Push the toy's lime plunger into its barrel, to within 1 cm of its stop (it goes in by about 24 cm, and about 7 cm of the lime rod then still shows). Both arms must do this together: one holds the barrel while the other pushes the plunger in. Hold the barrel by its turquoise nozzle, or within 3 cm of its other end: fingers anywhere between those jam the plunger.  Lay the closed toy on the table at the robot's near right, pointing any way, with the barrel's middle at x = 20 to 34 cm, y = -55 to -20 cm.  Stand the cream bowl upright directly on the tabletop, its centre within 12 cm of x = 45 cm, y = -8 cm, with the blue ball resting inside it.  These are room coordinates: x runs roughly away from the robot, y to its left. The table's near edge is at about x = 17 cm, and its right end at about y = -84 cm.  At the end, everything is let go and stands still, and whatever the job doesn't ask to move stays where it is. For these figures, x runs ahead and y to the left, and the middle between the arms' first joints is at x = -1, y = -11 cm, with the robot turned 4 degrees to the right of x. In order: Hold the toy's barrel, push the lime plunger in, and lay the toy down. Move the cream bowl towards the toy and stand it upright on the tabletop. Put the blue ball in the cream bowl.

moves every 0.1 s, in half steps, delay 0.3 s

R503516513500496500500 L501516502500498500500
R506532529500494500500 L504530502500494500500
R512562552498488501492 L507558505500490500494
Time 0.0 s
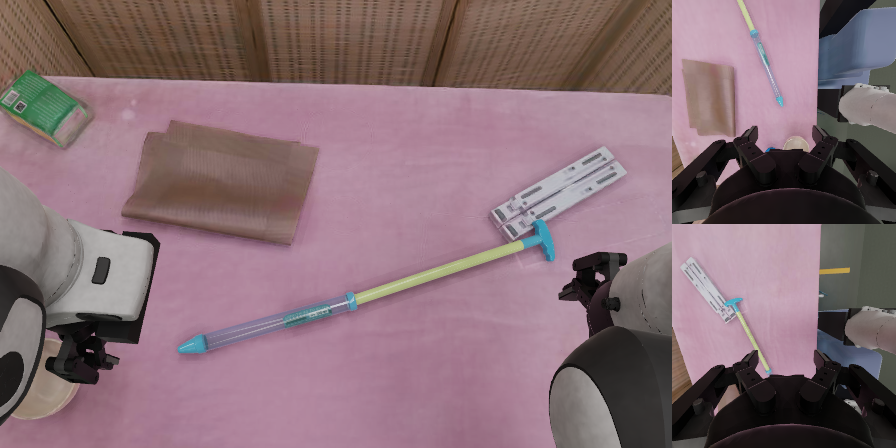C568 R567637271500600502494502400085e557554153 L443642277501600498492498400085e433554161

R514578568498484501492 L508572506500486500494
R518586579500484500488 L509586508503484500492
R518586579499484498494 L510590510503484500500
R516584577499482498489 L512594508503482500491
R518584579500482500494 L510594510500482500495
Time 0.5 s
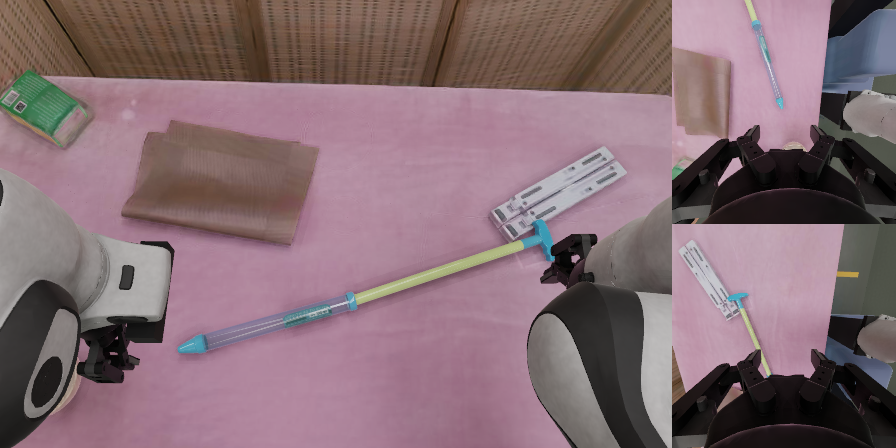C568 R569651282500600502504502400076e559549168 L444654278501600498500498400079e434552167

R517586581500484500488 L510590510501484502492
R518586579498484501494 L509588508501484502495
R514582577498482501489 L508574506503486500495
R515578573498484501494 L505560506502488499500
R511560555500488500493 L505538506502492499500
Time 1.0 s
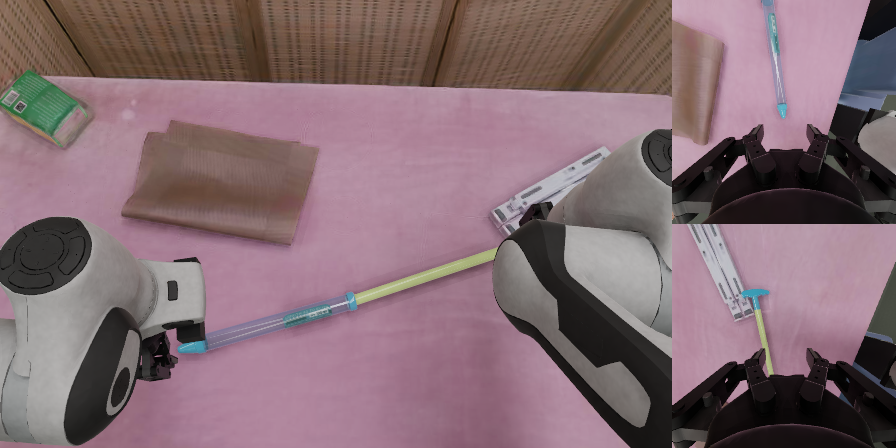C568 R573674302500600501520501402061e562548201 L446678279500600499516499401066e436547184

R510544544500492500500 L504530505500494500500
R505524525500494500500 L503520503
R504518517 L503516503
R503514510 L503510503
R502510509500498500500 L501508502500498500500
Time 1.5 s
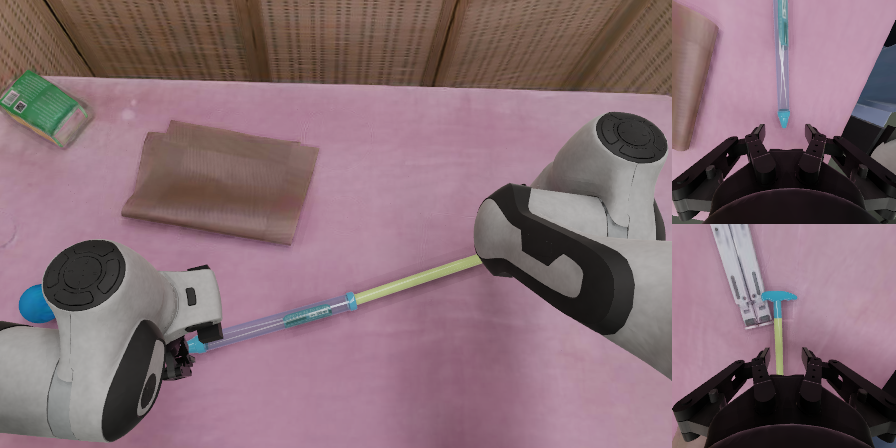C568 R576690317500600500531500405049e563556224 L448691280500600500525500403063e438546199

R501506504 L498504501
R501504502
hold
hold
hold
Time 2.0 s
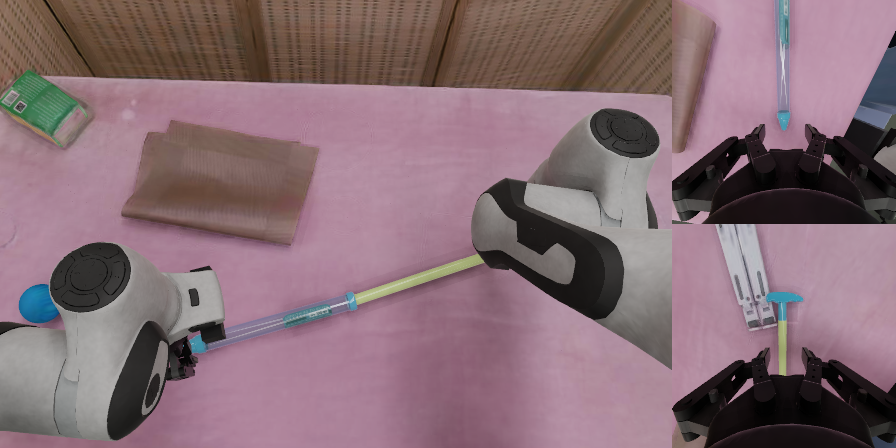C568 R577692319501600500533500406049e563558228 L448693280500600500526500403063e438547202

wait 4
R501526504 L498526501500500500493
R504550507 L497552500500498500493
R505574509500502500493 L497574500500498500493
R504574507501502502493 L498574501
R501550504501500502495 L500552503
R498530501 L500534503
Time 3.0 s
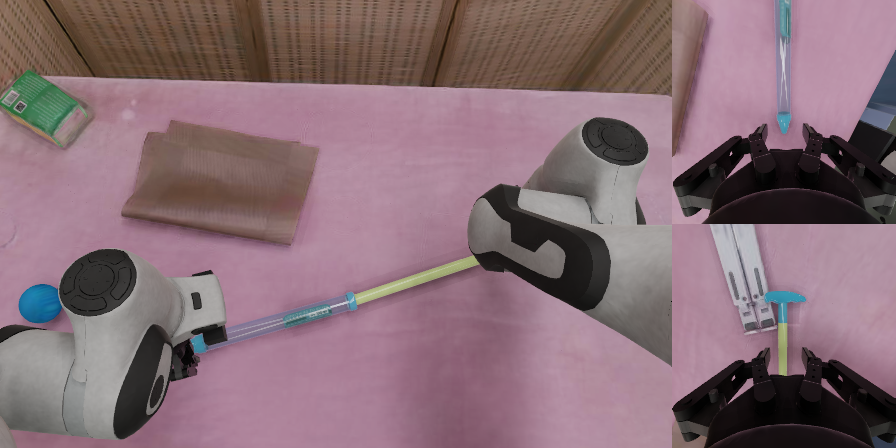C568 R577700319501600499533499405048e563560232 L447700280500600499526499404055e438548210

R498512501 L497514503
R498508501 L500510500
R501506502500500500460 L500506500501500502460
R501500502500500500460 L500500500501500502460
R500498500500500500461 L498498501500498500460
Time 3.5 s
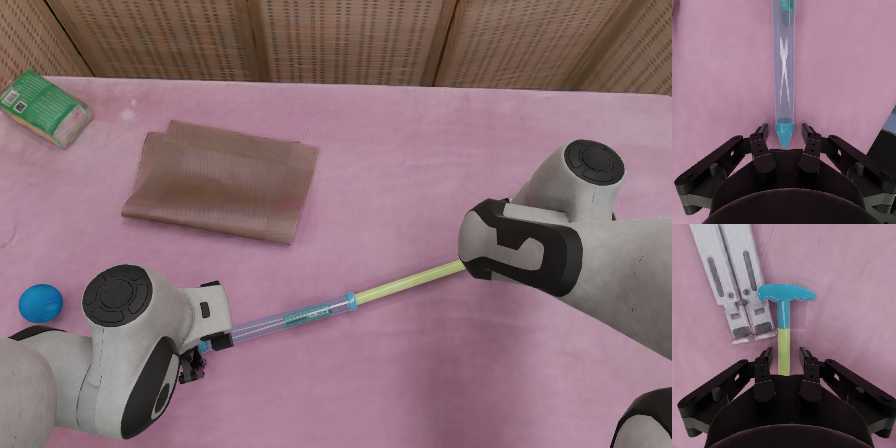C568 R577710320500600500532500405042e564566239 L447711280501600500526499403053e437552225

R499498498500500500471 L499498498500498500460
R499498498500500500481 L499498498500500500468
R500498497500500500483 L499498498500500500471
R500482497500500500483 L499480498500500500471
R499464498500500500483 L499464498500500500471
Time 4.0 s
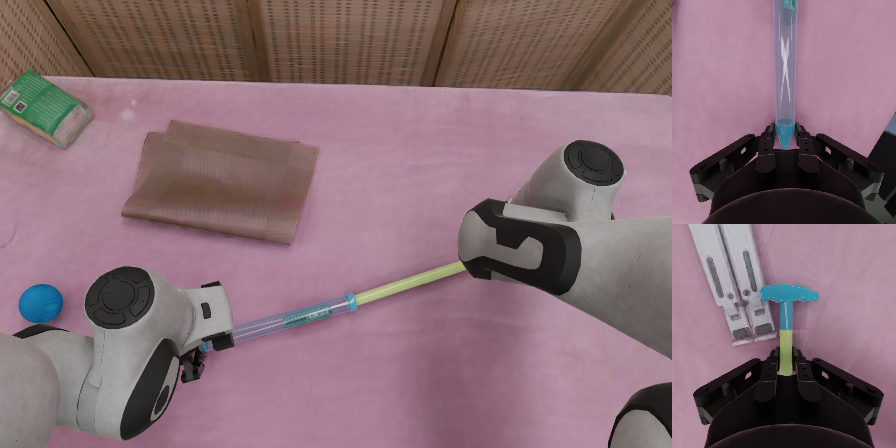C568 R578711320500600500532500405017e564566240 L447711280500600500527500404029e437552226

R499456496 L500454497
R501460494 L500460497
R501482494 L502482496
R500492497 L500496497
hold
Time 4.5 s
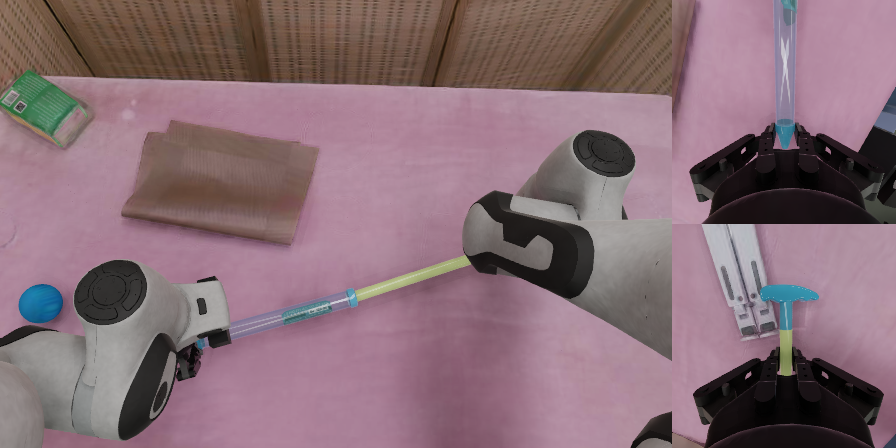C568 R577704321500600501532501405017e564563236 L447705281500600501527500404029e438549218

hold
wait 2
R480498491
R458500483
R423502472
R404502468 L504498505
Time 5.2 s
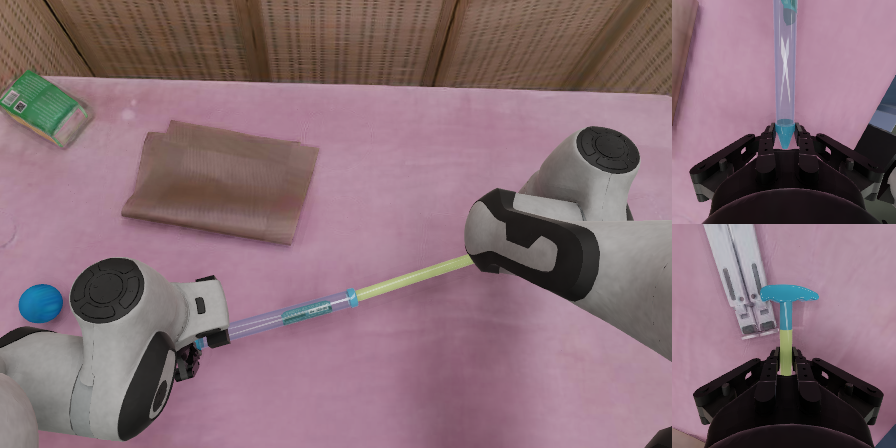C568 R577703320500600500532500405017e563562235 L447704280500600500527500404029e438549216

R400502466 L505498503
R404502465 L505498503
R405502466 L505498503
R404502465 L505498503
R403502466 L505498503
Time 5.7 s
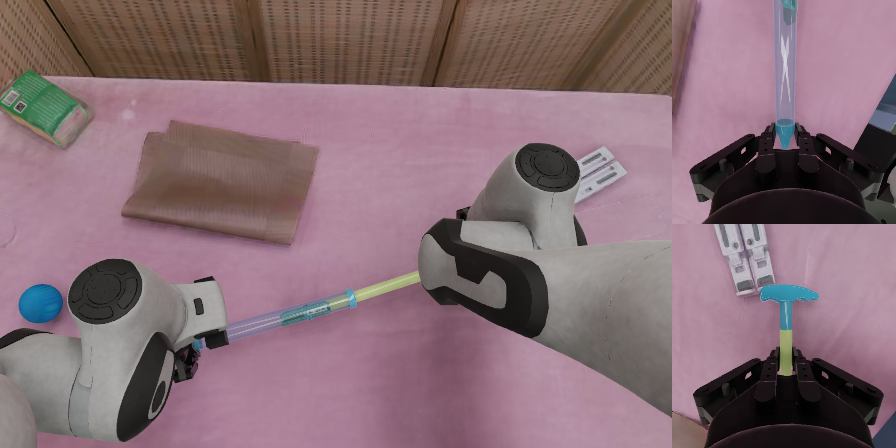C568 R558703314500600500532500405017e558560231 L447704280500600500527500404029e438549216

R404502465 L505498503
R407502465 L505496503
R408502467 L505496503
R427500474 L505496503
R445500480 L505496503
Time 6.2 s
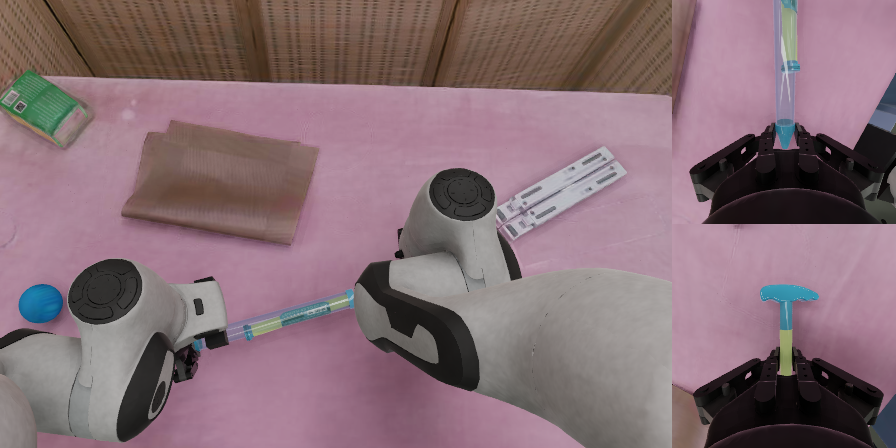C568 R534703306500600500532500405017e551558228 L447704280500600500527500404029e438549216

R469500487 L505496503
R476500489 L505498503
R486500493 L505498503
R492502494 L504498505
R493502495 L504498505
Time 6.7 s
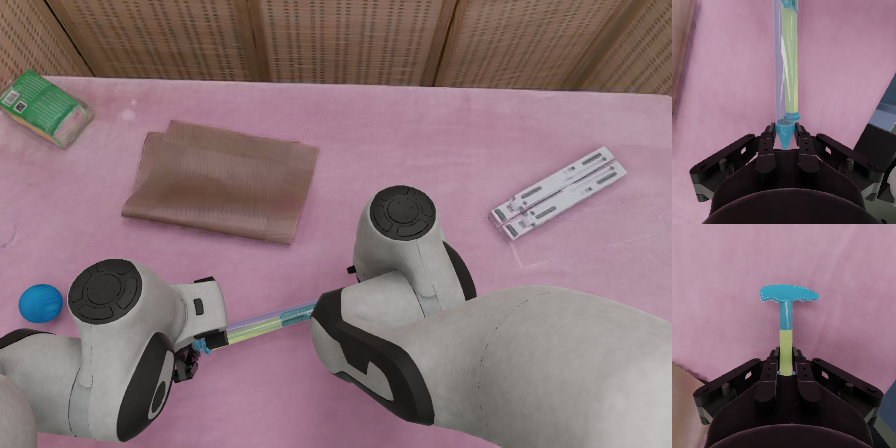C568 R520703301500600500532500405017e547558226 L447704280500600500527500404029e438549216

R493502495 L504498505
R493502495 L504498505
R493502495 L504498505
R493502495 L503498503
R493502495 L503498503
R493502495 L503498503500500500531
R493502495 L503496503500500500531
R517500486 L503474503500500500531
R543500480 L500454500500500500523
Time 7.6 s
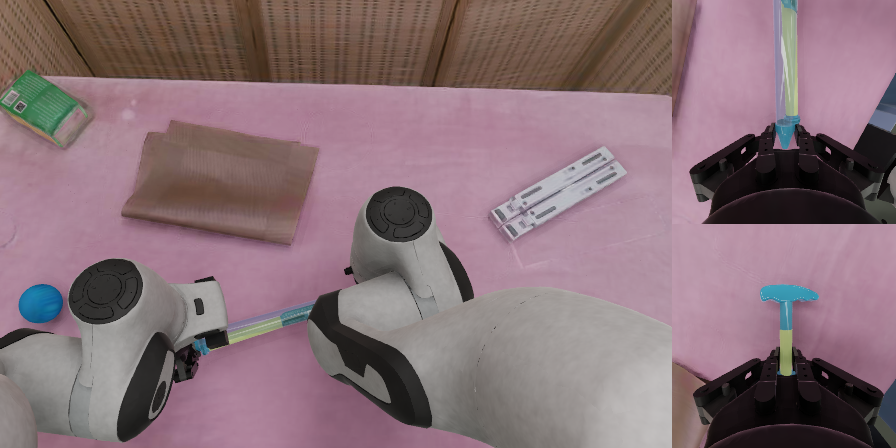C568 R519703301500600500532500405017e547557226 L447704280500600500527500404029e438549214

R583496469 L479430496497496500513
R604496459 L455424493494490499505
R611496456 L413452488490480498494
R610496457 L389482490490474498495
R610496457 L376504490489474496493
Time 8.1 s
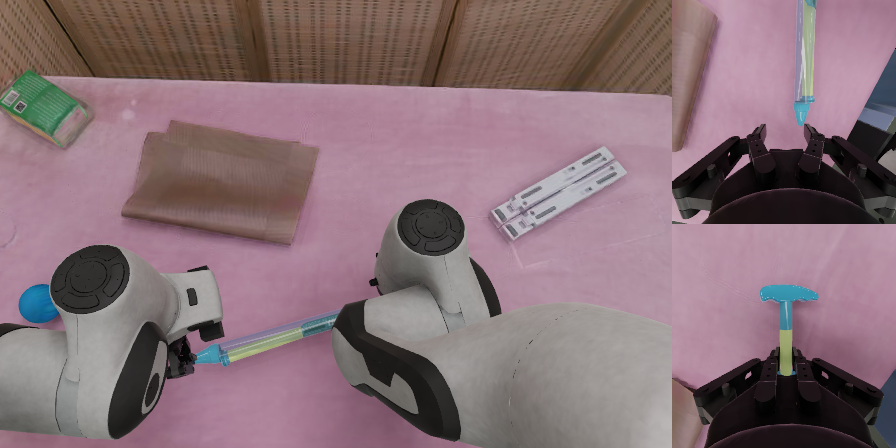C568 R530704296500600500532499405017e550555222 L445693281500600500529500404059e438547204

R611496459 L380500492489474496500
R610498457 L386492493491472495493
R608498458 L383494492491474495495
R584514467 L383496490491474495493
R559530478 L382496491489474493500
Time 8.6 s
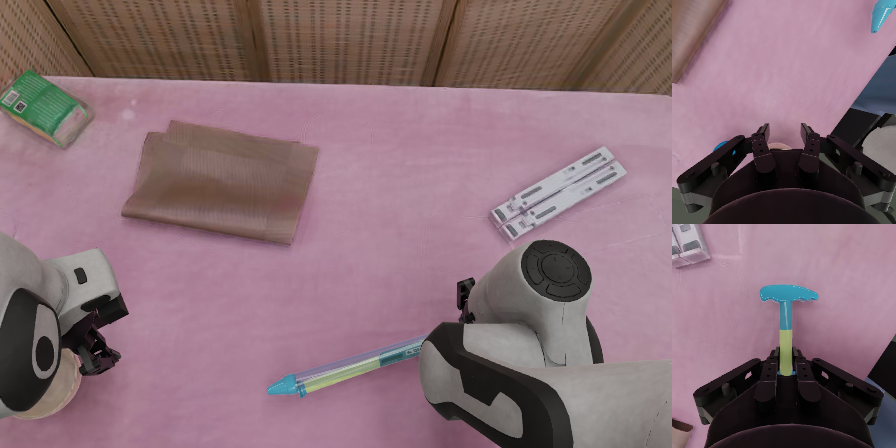C568 R560703284500600500532500405017e559551215 L417688279505600492552491415049e433547199

R524538491 L397496494491478495494
R510534500 L411496492492480494500
R503518503 L442498496495486497500
R501512502 L458498493497490497500
R503506500500500500527 L478500495497494497500
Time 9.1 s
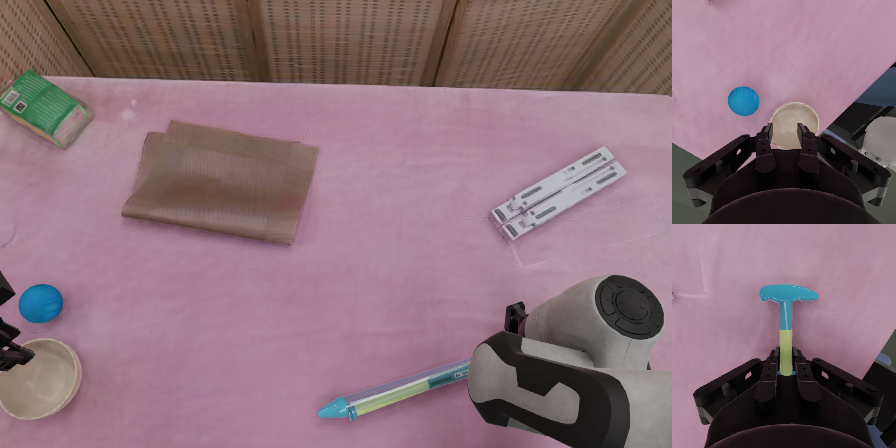C568 R577709277500600500532500405017e563552217 L387686277513598488570482431039e426548207

R501502502500500500527 L483502495
R500500503500500500526 L489502496
R500500500500500500518 L495500497
R500500500500500500508 L498500494
L498500494
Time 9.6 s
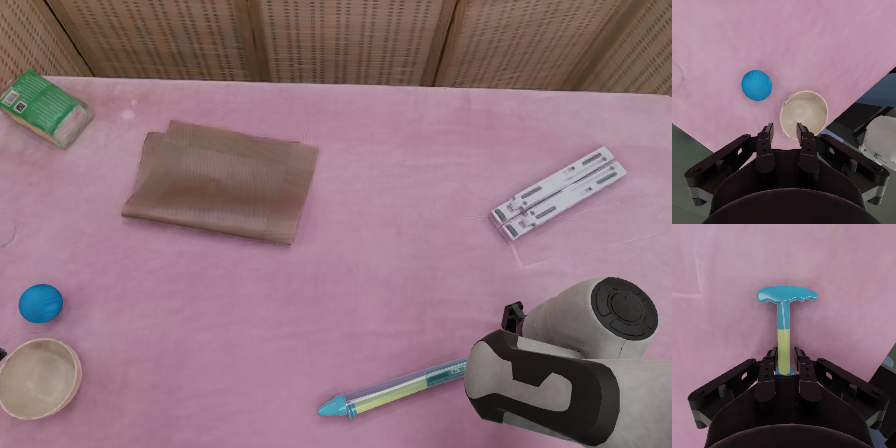C568 R577711277500600500533500405031e564553220 L379686277516598487574479436038e423549211

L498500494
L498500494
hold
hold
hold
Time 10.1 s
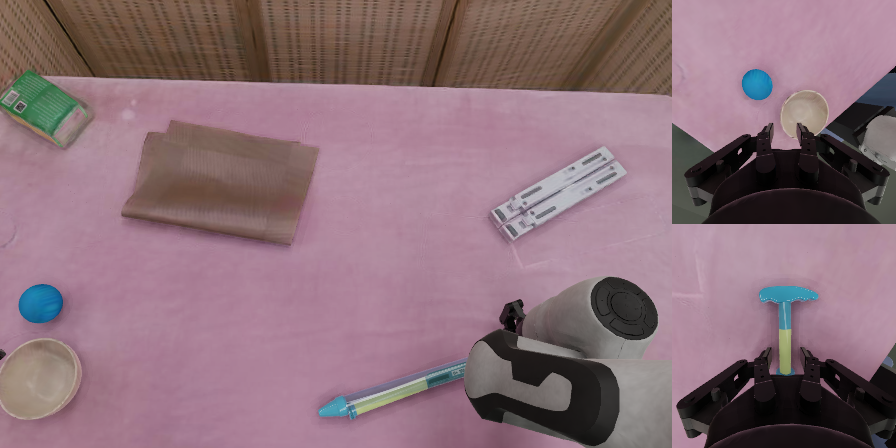C568 R577711277500600500533500405044e564553219 L379686276516598487574479436038e423549212

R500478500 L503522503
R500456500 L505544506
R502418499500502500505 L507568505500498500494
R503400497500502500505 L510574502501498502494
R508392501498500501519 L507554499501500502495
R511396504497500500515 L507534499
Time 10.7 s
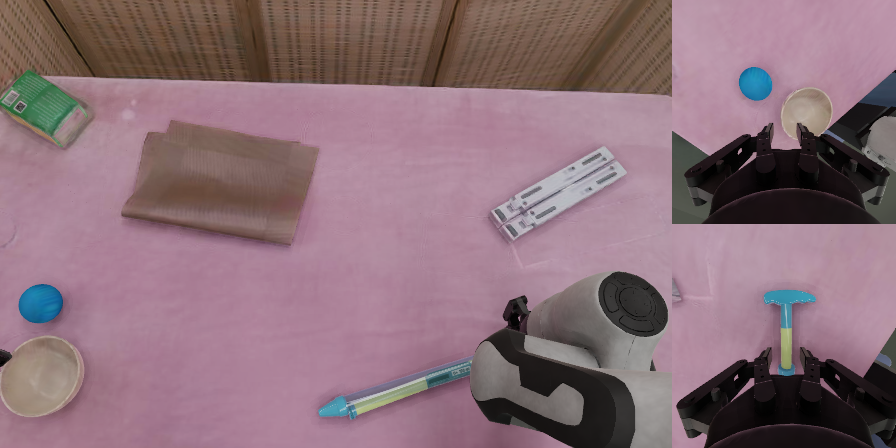C568 R577704278500600500532500405044e563551212 L380692276516598486574478436036e422550215

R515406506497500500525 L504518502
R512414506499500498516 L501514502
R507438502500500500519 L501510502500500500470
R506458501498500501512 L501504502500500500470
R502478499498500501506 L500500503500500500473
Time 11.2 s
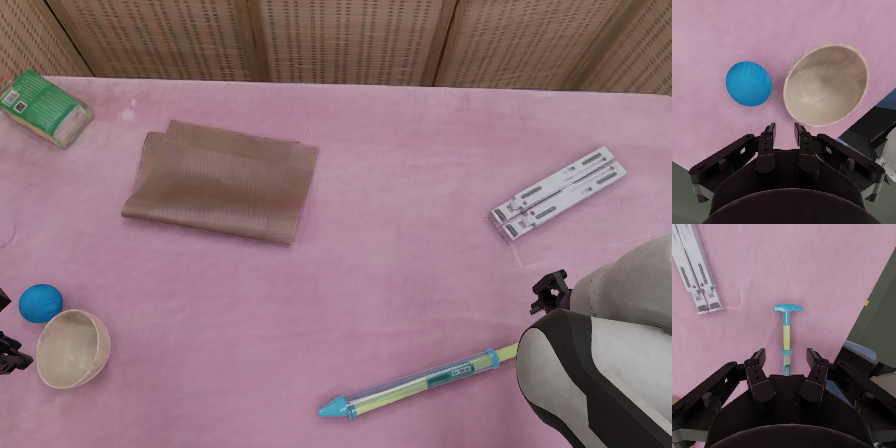C568 R580677280500600500532500405067e563546186 L381702276516598486574479436031e419553223

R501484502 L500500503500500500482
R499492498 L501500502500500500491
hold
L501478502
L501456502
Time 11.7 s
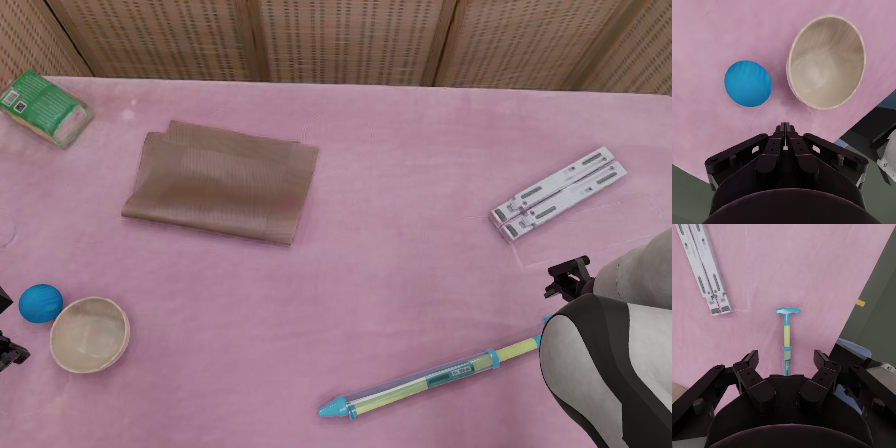C568 R581668280500600500532500405085e562547179 L381703276516598486574479436001e419553223

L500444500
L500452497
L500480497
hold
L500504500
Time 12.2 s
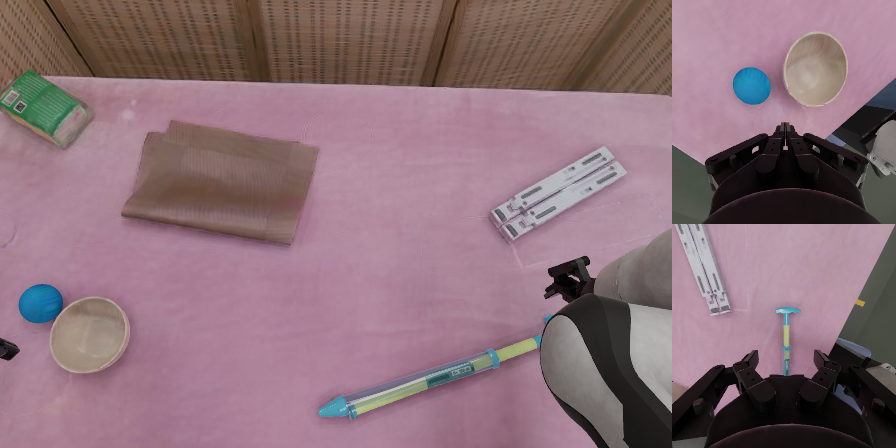C568 R581668280500600500532500405085e562547178 L381694276516598486574479436001e421550217

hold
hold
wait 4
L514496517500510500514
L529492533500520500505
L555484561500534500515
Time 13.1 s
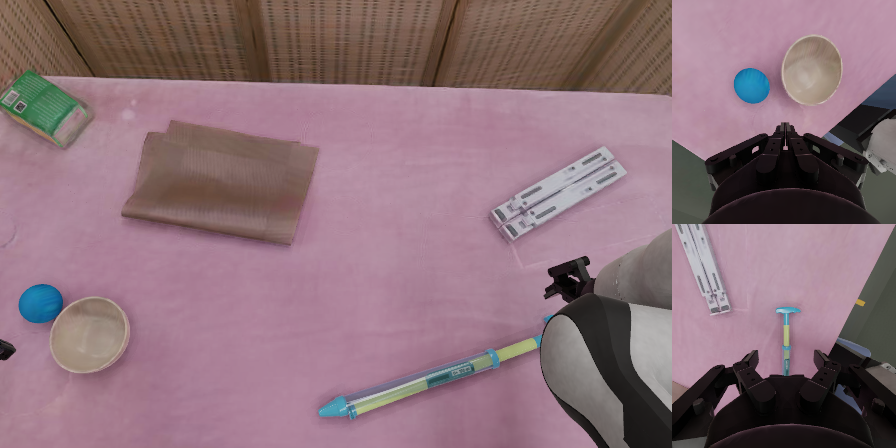C568 R581668280500600500532500405085e562547178 L381693276516598486574479436001e422550216

L566480575500546500508
L565478576499544498520
L557480567499540498512
L537486545499528498515
L528490531500518500507
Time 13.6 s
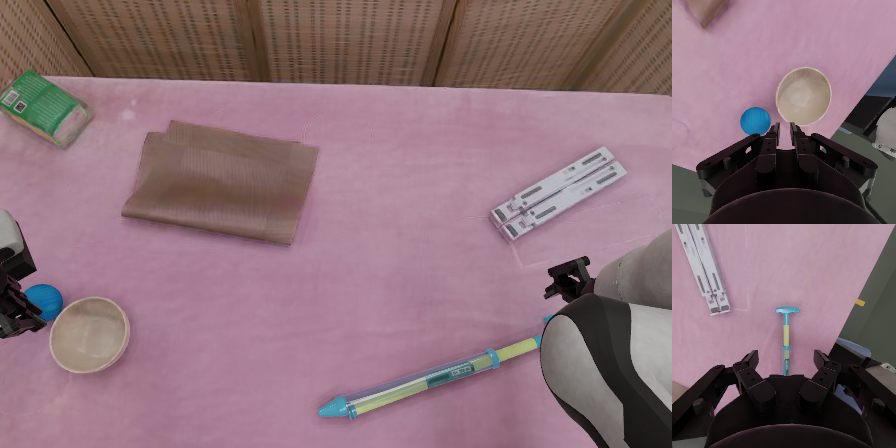C568 R581668280500600500532500405085e562547178 L393689290511598483552480417019e425550219

L515494516500512500506
L509496511500508500500
L505498503
hold
hold
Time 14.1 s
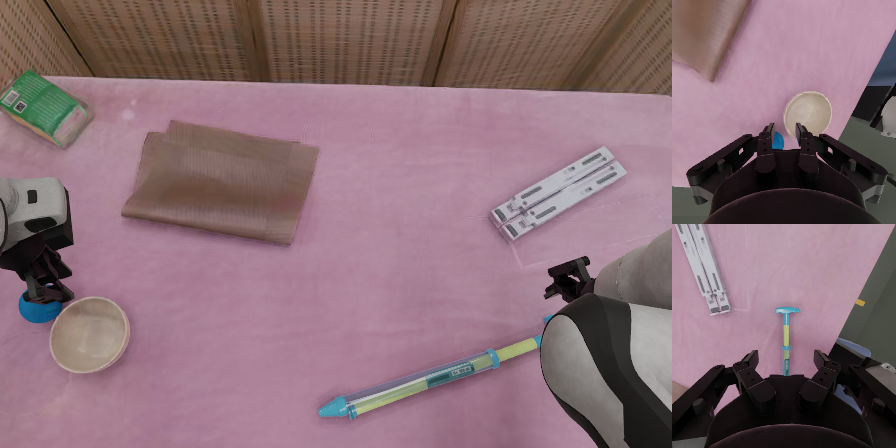C568 R581668280500600500532500405085e562547178 L402686300507598481534480408035e427551223

hold
L503522495
L505544491
L507568486
L507570486
L505550491502500499495
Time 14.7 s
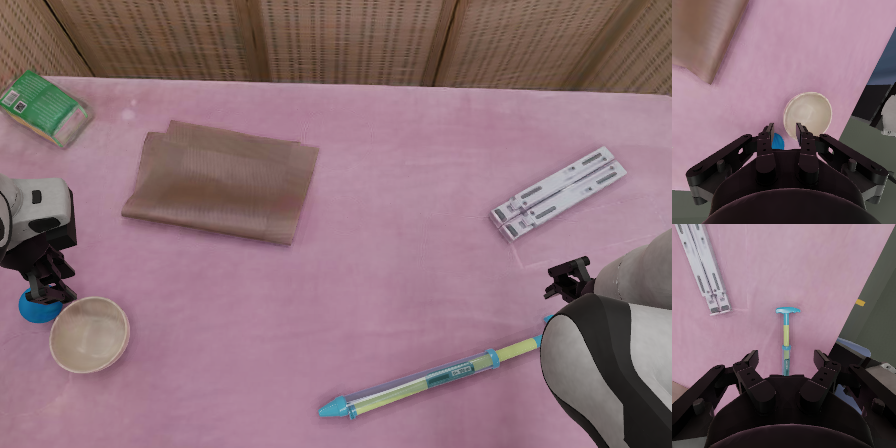C568 R581668280500600500532500405085e562547178 L402689299507598480533479408036e427552224

L505532496502500499495
L503516500
L502512499
L502508499500500500469
L500502500500500500469
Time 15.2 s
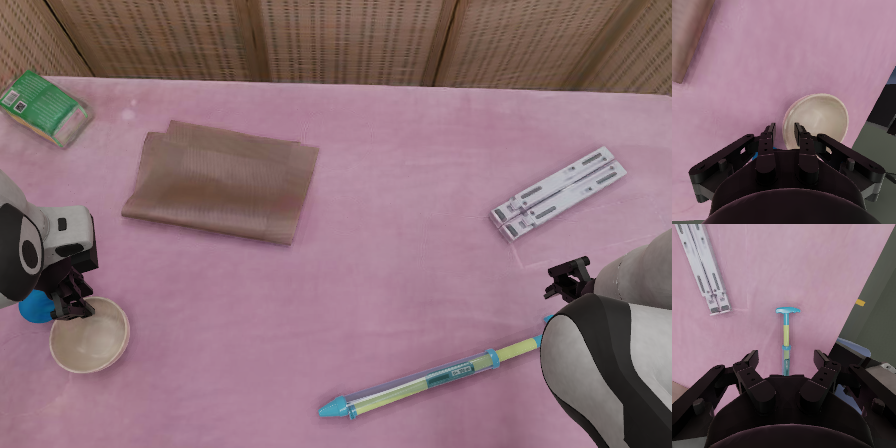C568 R581668280500600500532500405085e562547178 L403702296507598480533479408031e425555232

L501498502500500500473
L500498500500500500482
L500498500500500500491
L502498499500500500493
L500476500500500500493
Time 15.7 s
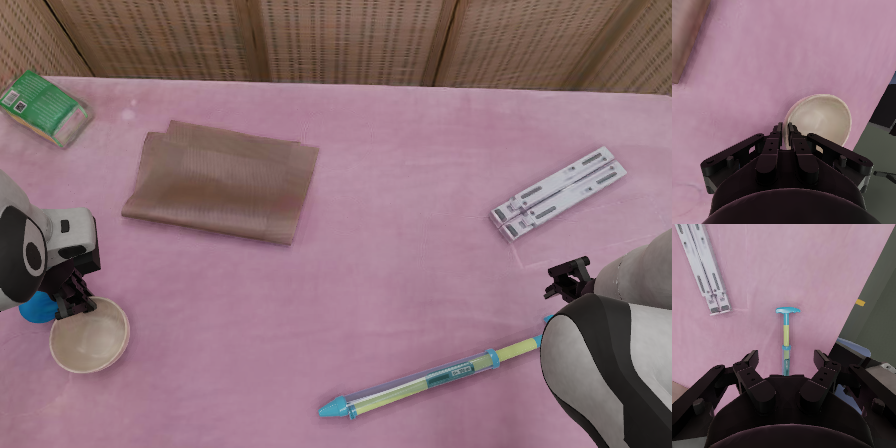C568 R581668280500600500532500405085e562547178 L404703296507598480532479408008e425555232

L500454500500500500493
L500442497
L499450496
L499478496
L500494497
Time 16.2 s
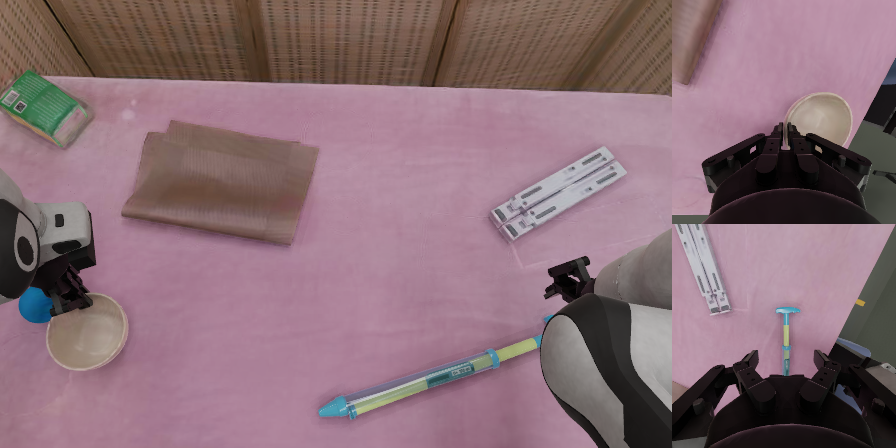C568 R581668280500600500532500405085e562547178 L404697297507598480532479408007e426554229

hold
hold
hold
hold
L523500507
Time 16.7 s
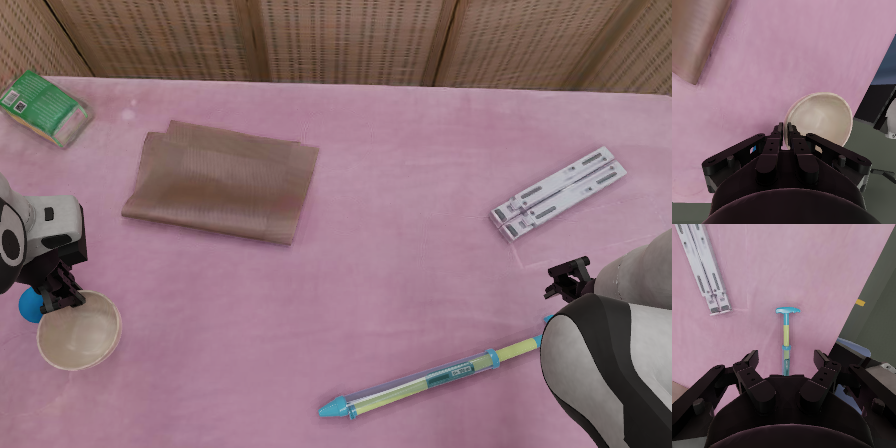C568 R581668280500600500532500405085e562547178 L404693296507598480532479408007e427552225

L546500512
L585500521
L604498526
L615498527
L614498529
L611500528
L612500530
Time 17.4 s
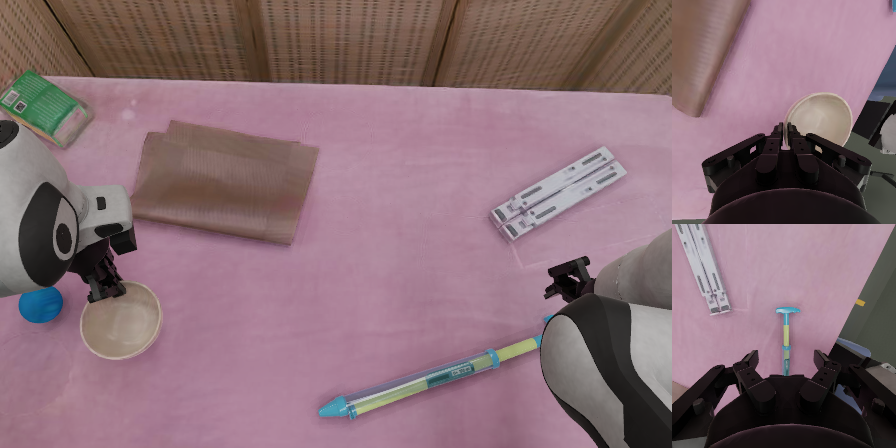C568 R581668280500600500532500405085e562547178 L422693301506598480532479408007e431552226

L615498530
L613498531
L609504530
L605512528
L574532517
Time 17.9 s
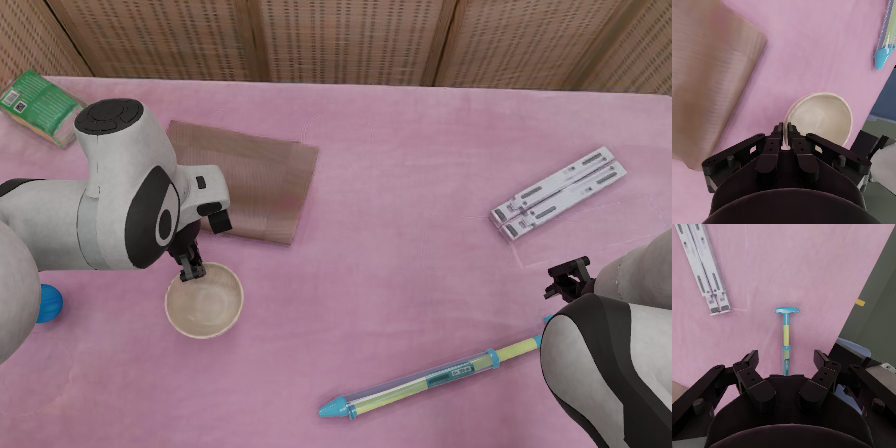C568 R581668280500600500532500405085e562547178 L452692308506598481532480408007e438554231

L543546511
L511544507
L505528506
L503512503
L501510502
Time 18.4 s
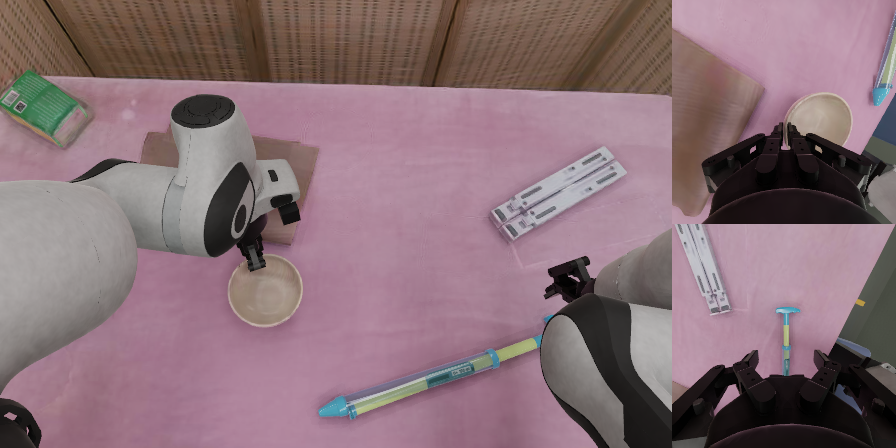C568 R581668280500600500532500405085e562547178 L472700313506598480532479408007e443559239

L501506502500500500523
L501502502500500500523
L501498502500500500521
L500498500500500500513
L500498500500500500505
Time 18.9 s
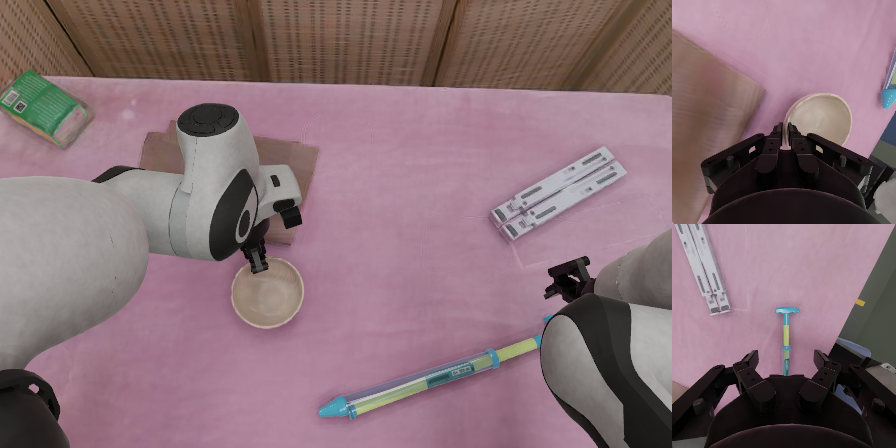C568 R581668280500600500532500405085e562547178 L472703313506598480532479408013e443561242

hold
hold
L498476504
L496452508
L474424509
L450418505502500499500
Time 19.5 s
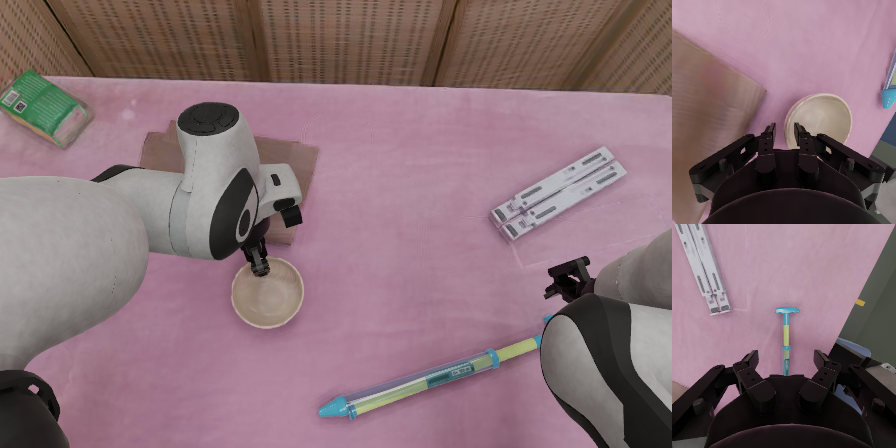C568 R581668280500600500532500405085e562547178 L472702314506598480532479408030e443561241

L409454489506500501512
L388490473507500502512
L378514465507500502517
L383506474510500502508
L383498474510500502516
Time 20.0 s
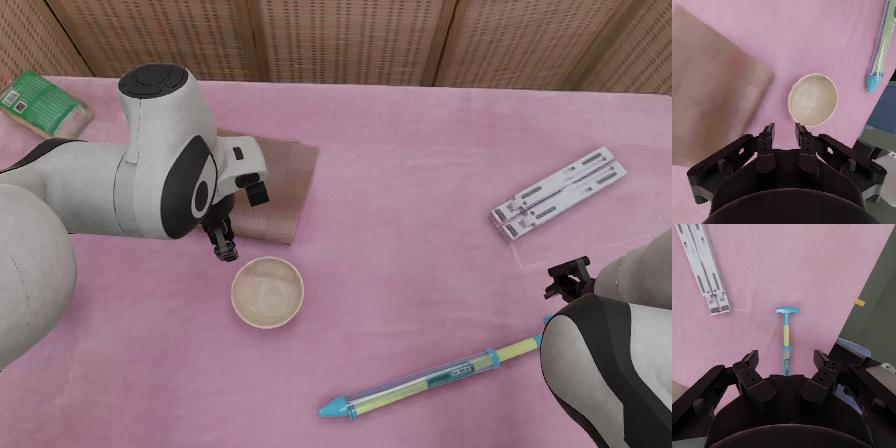C568 R581668280500600500532500405085e562547178 L459687314506598483533482407038e439554231

L384502471510502502508
L381504471508502501515
L380504474508500504508
L382502475508500504515
L383502474508502504509
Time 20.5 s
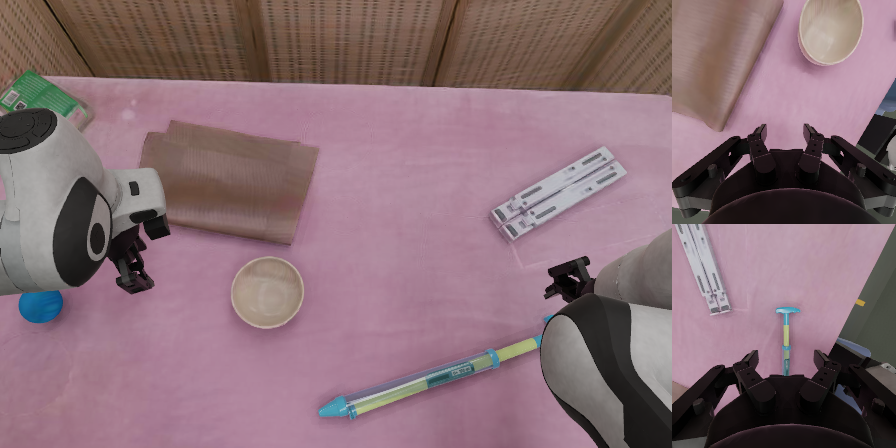C568 R581668280500600500532500405085e562547178 L426688306504599490533490406059e433551222

L394502475507502502513
L401502477507500502506
L433502485506500501507
L454504491
L477504498503502500500
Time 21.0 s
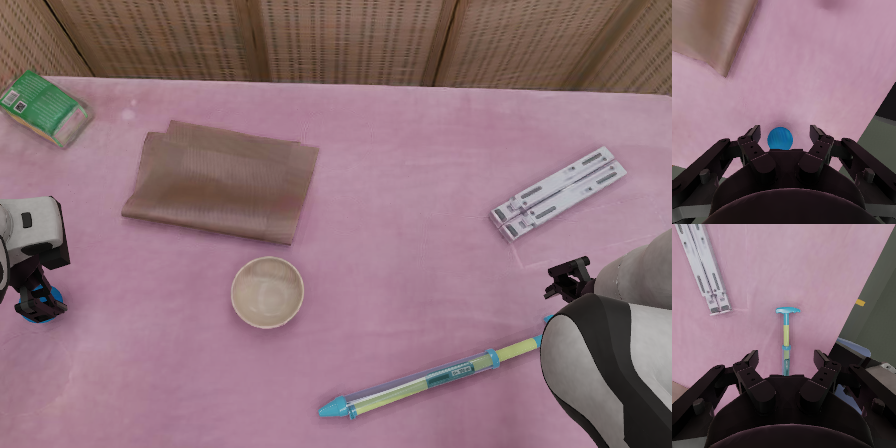C568 R581668280500600500532500405085e562547178 L395689300501600497534497406079e427550218

L483502501
L492502499
hold
hold
hold
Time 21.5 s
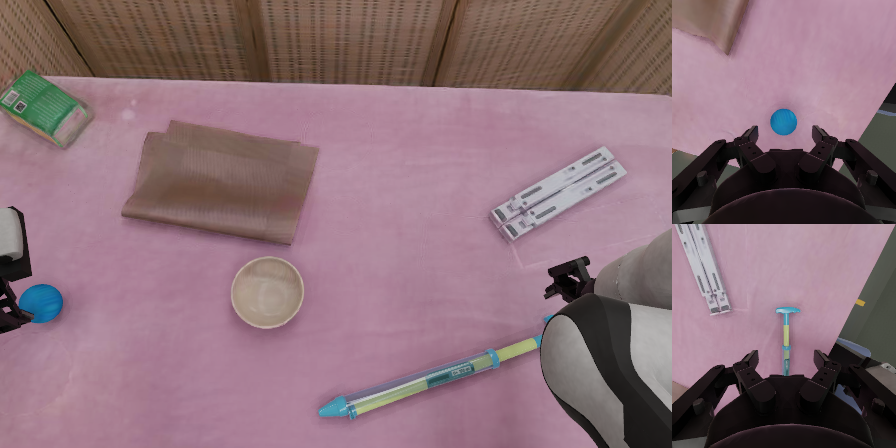C568 R581668280500600500532500405085e562547178 L386689298500600499533500406084e425550219

L494526499
L486550499
L485576497
L488580502
L497560505
L499540506
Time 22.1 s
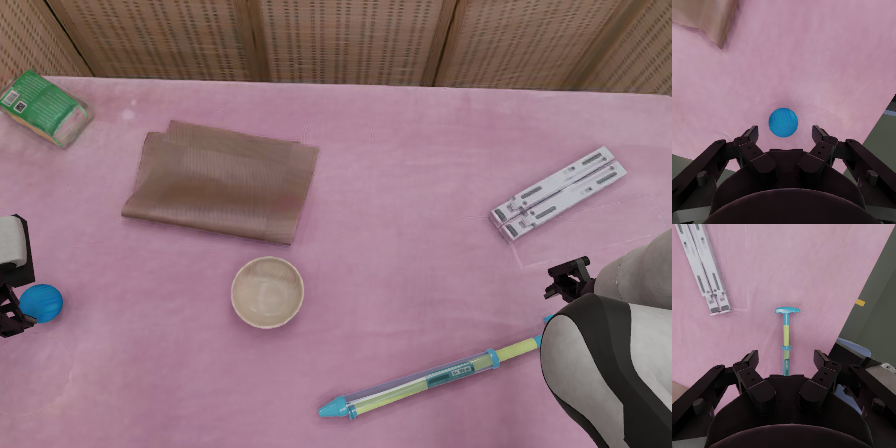C568 R581668280500600500532500405085e562547178 L384696297500600499533499406084e423552223

L498516501
L498512501
L498506501500500500460
L500502503500500500460
L500498503502498499460
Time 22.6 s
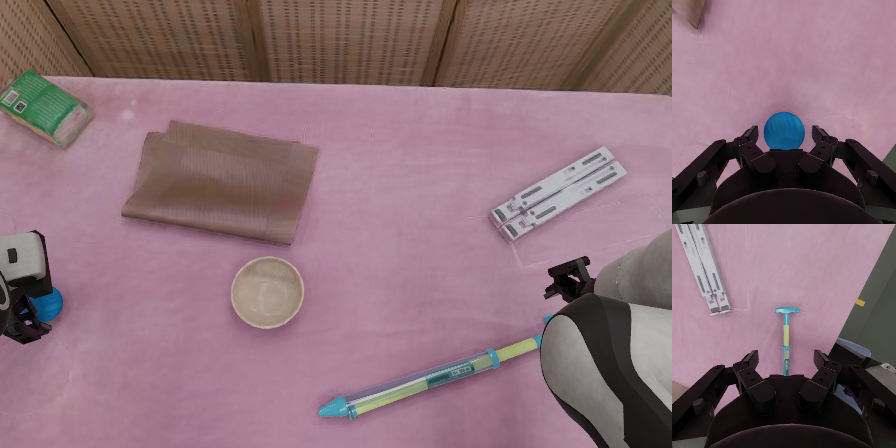C568 R581668280500600500532500405085e562547178 L383708297500600499533499406084e420557234

L500498500502498499460
L500498500500500500460
L502498499500500500460
L502482499500500500460
L500466500500500500460
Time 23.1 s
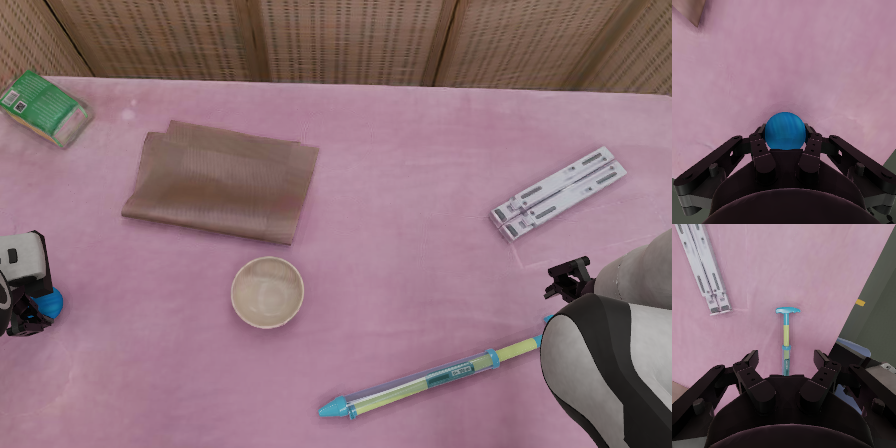C568 R581668280500600500532500405085e562547178 L383708297500600500534500406054e420557234

L500448497500500500460
L499442496
L501452494
L500462497
L500484497
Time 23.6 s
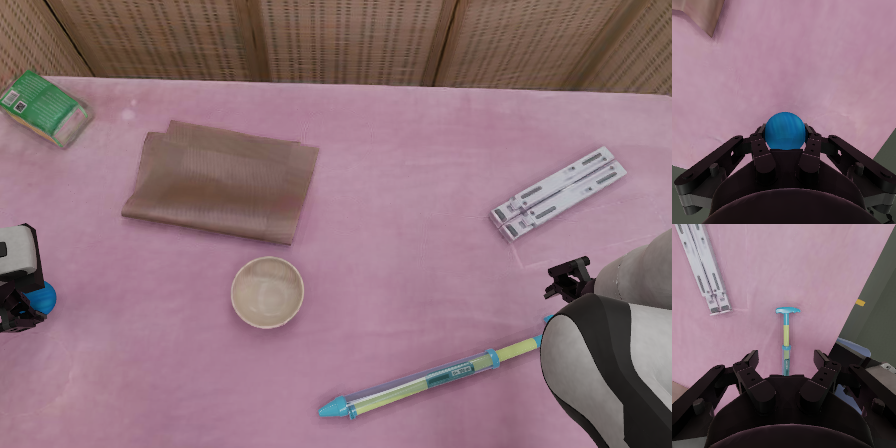C568 R581668280500600500532500405085e562547178 L383701297500600500533500406053e421555229

L500496497
hold
hold
hold
hold
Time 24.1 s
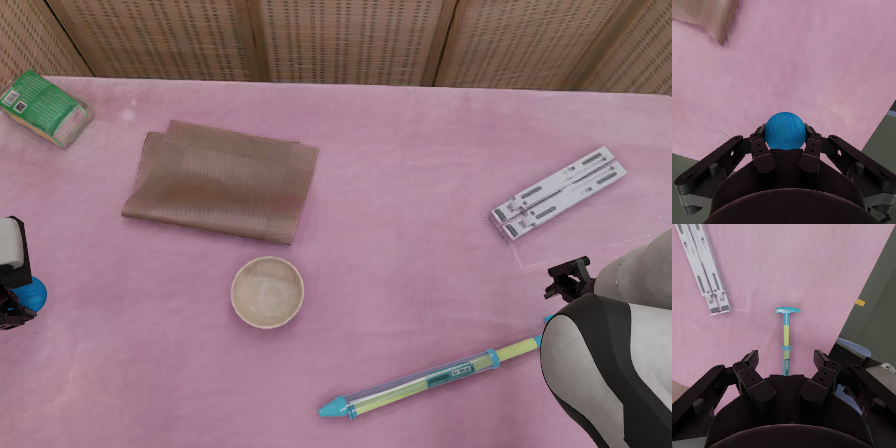C568 R581668280500600500532500405085e562547178 L383695297500600500533500406053e423552223

L520492502
L541484503
L579472502
L598466500
L614472500
L615480502
L615492502
